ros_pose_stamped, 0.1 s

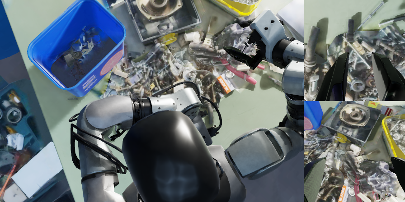R 241 -274 203, 74 33 -59, 37 -93 -5, 82. L 126 -93 58, -15 -1 -99, -1 100 -1, 27. Camera 38 43 1016, 18 -9 -98, -42 -91 0
right_pose: {position: {x: 0.2413, y: -0.2742, z: 0.2030}, orientation: {x: -0.877, y: -0.156, z: -0.440, w: 0.109}}
right_gripper: {position: 0.0817}
left_pose: {position: {x: 0.1259, y: -0.0926, z: 0.0583}, orientation: {x: 0.003, y: -0.997, z: 0.004, w: 0.077}}
left_gripper: {position: 0.0271}

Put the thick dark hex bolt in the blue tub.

right_pose: {position: {x: 0.2413, y: -0.2743, z: 0.2032}, orientation: {x: -0.877, y: -0.156, z: -0.440, w: 0.109}}
right_gripper: {position: 0.0818}
left_pose: {position: {x: 0.1169, y: -0.0981, z: 0.0512}, orientation: {x: -0.013, y: -0.996, z: 0.001, w: 0.086}}
